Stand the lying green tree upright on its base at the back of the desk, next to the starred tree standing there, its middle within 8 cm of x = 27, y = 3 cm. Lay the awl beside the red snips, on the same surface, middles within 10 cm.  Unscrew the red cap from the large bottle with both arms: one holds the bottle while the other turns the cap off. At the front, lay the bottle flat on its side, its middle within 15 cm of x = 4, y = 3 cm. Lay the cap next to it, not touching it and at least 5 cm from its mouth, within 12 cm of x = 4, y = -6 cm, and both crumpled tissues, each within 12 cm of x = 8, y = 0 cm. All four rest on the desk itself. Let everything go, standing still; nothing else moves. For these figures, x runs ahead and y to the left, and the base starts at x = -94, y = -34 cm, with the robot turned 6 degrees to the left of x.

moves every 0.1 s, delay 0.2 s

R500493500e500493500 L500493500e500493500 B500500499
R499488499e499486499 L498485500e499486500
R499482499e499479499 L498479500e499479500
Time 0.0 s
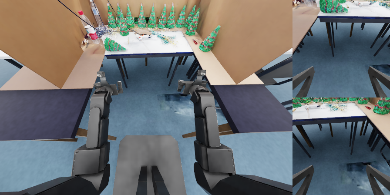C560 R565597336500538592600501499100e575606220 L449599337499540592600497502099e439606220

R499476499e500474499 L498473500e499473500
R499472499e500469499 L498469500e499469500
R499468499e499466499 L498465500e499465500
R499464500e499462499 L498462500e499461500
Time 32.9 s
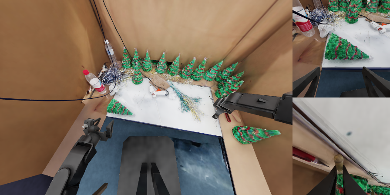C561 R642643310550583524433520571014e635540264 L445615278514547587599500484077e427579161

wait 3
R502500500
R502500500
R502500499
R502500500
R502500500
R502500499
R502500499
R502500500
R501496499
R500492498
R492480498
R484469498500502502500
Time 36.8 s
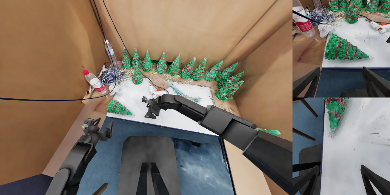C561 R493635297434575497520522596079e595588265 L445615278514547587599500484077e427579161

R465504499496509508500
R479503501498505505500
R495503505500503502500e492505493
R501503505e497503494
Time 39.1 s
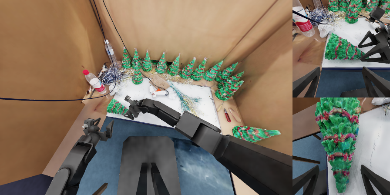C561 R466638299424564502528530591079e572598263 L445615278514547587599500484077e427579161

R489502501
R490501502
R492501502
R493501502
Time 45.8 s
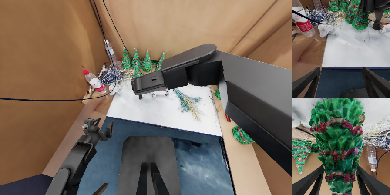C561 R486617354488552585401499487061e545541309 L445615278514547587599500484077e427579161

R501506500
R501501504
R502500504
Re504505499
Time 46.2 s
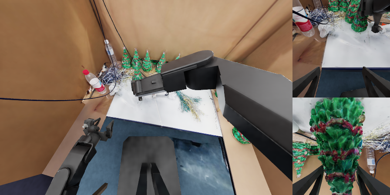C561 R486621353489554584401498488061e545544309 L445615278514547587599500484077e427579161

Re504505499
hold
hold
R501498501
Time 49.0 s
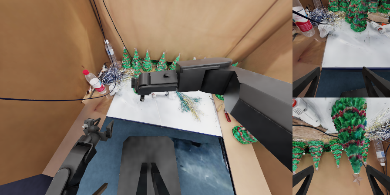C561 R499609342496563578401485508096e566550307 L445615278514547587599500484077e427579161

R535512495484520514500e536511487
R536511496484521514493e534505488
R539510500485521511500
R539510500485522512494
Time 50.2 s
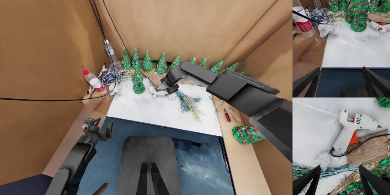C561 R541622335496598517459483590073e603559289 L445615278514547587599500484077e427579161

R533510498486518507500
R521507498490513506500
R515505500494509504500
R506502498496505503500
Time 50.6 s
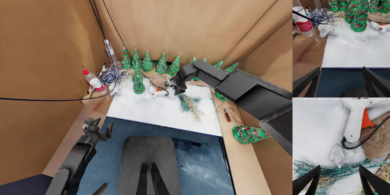C561 R553625335488599501482496598073e609558286 L445615278514547587599500484077e427579161

R502500499498503501500
hold
hold
hold
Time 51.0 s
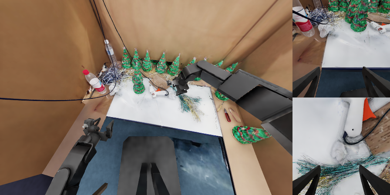C561 R555626334487599499485499599073e610557285 L445615278514547587599500484077e427579161

R498504499
R498510499
R496519497500501502500
R493524497
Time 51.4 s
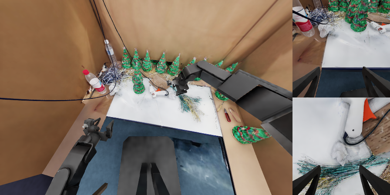C561 R555627334486599499486500599073e610559284 L445615278514547587599500484077e427579161

R489525496
R486522498
R488514500
R491512500
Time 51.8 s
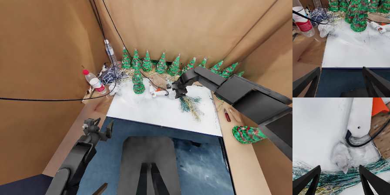C561 R555636333485599499487499599073e609562283 L445615278514547587599500484077e427579161

R492511500
R491511498
R491510498
R491509499
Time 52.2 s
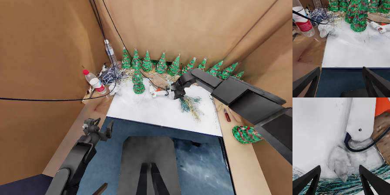C561 R554640333484599499488499599073e607564283 L445615278514547587599500484077e427579161

R491509498
R490510498
R491510497
R491506498499498500495
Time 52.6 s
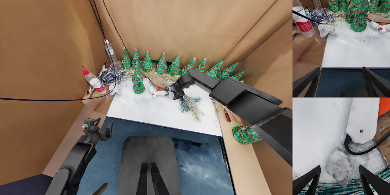C561 R554643334484599500488499599073e606564284 L445615278514547587599500484077e427579161

R492503498499498501495
R492501499500499501492
R493501500500499500492
R493501499500499500492
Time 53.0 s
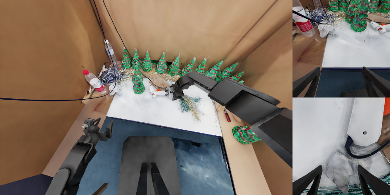C561 R554644333483599499488499599065e605565284 L445615278514547587599500484077e427579161

R493501499500499500492
R493500499500499500492
R495500499500499500492
R498500499499499500492
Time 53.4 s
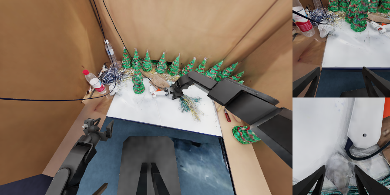C561 R553644333484599499488499599052e604565284 L445615278514547587599500484077e427579161

R499500499500500500492
R500499501500500500492
R500499500500500500492
R500499501500500500492
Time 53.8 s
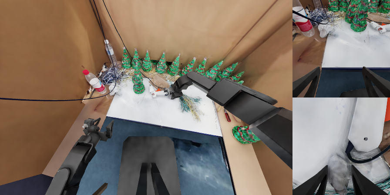C561 R552645333484599498487499599041e604565284 L445615278514547587599500484077e427579161

R500499500500500500492
R500499501500500500495
R500499500500500500492
R500499501500500500495
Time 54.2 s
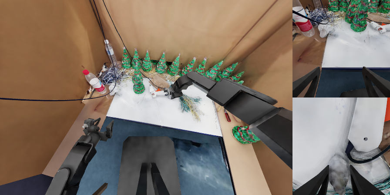C561 R552645333484599498487499599038e604565284 L445615278514547587599500484077e427579161

R500499501500500500495
R500499501500500500506
hold
hold
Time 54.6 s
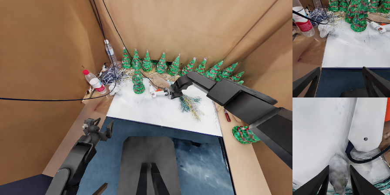C561 R552645333484599498487500599037e604565284 L445615278514547587599500484077e427579161

hold
R502495498
R504490497501500499500
R494479493
R485472487501501502500
R476477489501501504506
R471483491501501504500
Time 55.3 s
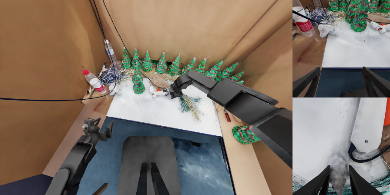C561 R549640331486599498488500599034e604566284 L445615278514547587599500484077e427579161

R467486492500502504500
R458488491500500505500
R455490492500500505500
R457492492500501505500
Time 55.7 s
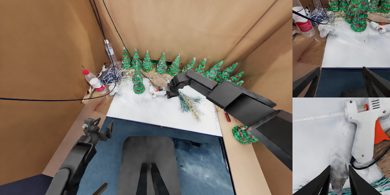C561 R538635328483599499491499600033e602568283 L445615278514547587599500484077e427579161

R474494494500500503500
R474495494499500503500
R469496496500502503500
R457496493500501505500
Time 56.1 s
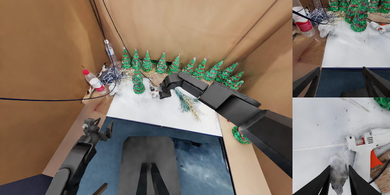C561 R527634327481598500494499600033e595572285 L445615278514547587599500484077e427579161

R472497492499499503500
R477499494499500502500
R473501497500502502500
R460501495499501504500
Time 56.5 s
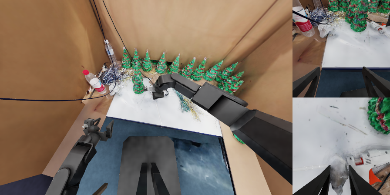C561 R514633326477597500495499600033e588575286 L445615278514547587599500484077e427579161

R462508494499501503500
R474512496
R482514495499501501500
R486511496
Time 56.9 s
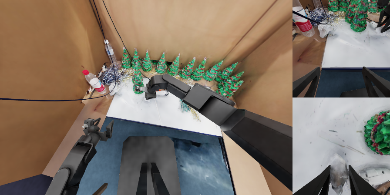C561 R500635325473596501497498600033e580578287 L445615278514547587599500484077e427579161

R493506497
R496507498499501500500
R497510498
R497511497
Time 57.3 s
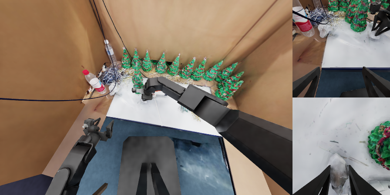C561 R496638324471596501498498600033e575579287 L445615278514547587599500484077e427579161

R497510496
R498508497
R499506498
R499507498
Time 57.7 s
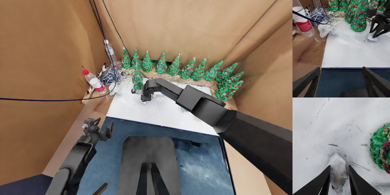C561 R494641324472596501498499600033e573579287 L445615278514547587599500484077e427579161

R500508498
R501506497499500500535
R502503497499500500535
R502502497500500500523
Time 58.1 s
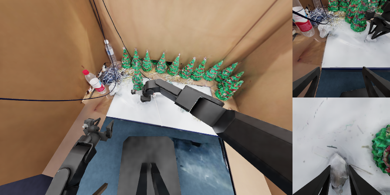C561 R494643324471596501498499600039e572580287 L445615278514547587599500484077e427579161

R501501498
R501501498
R501500498
R501500498
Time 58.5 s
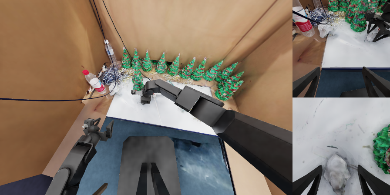C561 R494644324471596501498499600067e572580287 L445615278514547587599500484077e427579161

R502500499
R503500500
hold
hold
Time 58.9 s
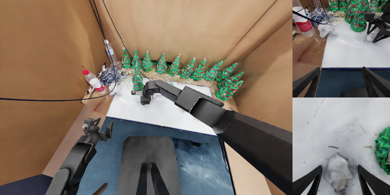C561 R494644324471596500498499600067e573580287 L445615278514547587599500484077e426579162

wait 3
R502495500 L496503505
R502491500 L492507509500501499500
R504480501499502501500 L481518520501503498500
R505471500498504503500 L470526528502504499500
R509461502498508506500 L459535537501503500500
R512458499497512508500 L456540541500503499500
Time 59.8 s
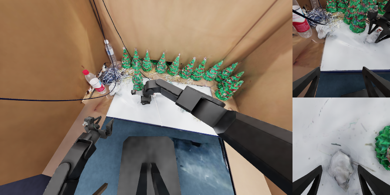C561 R495639323472596499500501600067e576580286 L441620285520543588598497479077e420581169

R515461497495517512495 L456538547500503499500
R515464495493521514495 L458535549499504499500
R518471495493523514494 L471525553498504500500
R516473494493522515500e529506474 L482518555498504501500
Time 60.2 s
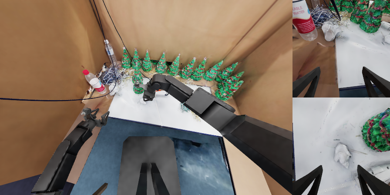C561 R501625322460592500524511597062e585583279 L426631303527540588596495473077e409587188

R516474493493522515495e528504475 L500505551500504502500
R519474495494522513500 L509500544499503503500
R515473493492522515494 L514497528499503503500
R514474492492521515500 L514498518500502502500
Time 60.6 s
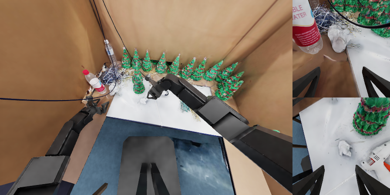C561 R508616320444582507551528582057e595587268 L424634322531541586595497467077e404590207

R517469495492522514500e515506472 L510501508
R519466494491522513500e514503475 L509503502
R520459494490521511500 L506503501
R518453493487520511500 L506503501
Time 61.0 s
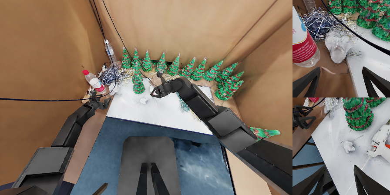C561 R514607317433573515567549556053e600591257 L426633327531542585594500466077e404591212

R514450493488516509500 L506503501
R511449495490514507500e509487516 L506503501
R503459497494508505500e512482522 L506502501
R505468501499503500500 L505501501
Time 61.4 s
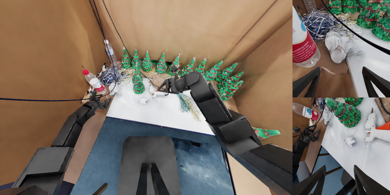C561 R522592314429569518571567521053e602590254 L426633327531542585594500466077e405591212

R503485499 L501500500
R498494498e504494504
R499497499e504495503
R501498501
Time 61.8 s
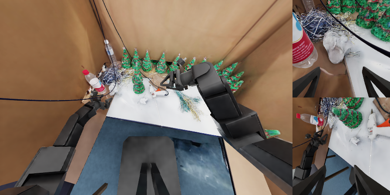C561 R523584314430569520571567519053e604587259 L427634327531542585594499466077e405592212

R501496502
R500496502
R500497502
R500498501
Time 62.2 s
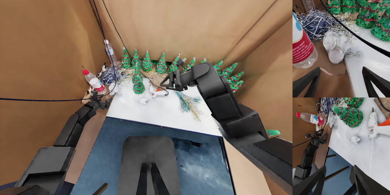C561 R523584314430569519571567519053e605586259 L427634327531542585594499466077e405592212

hold
hold
hold
L500502504
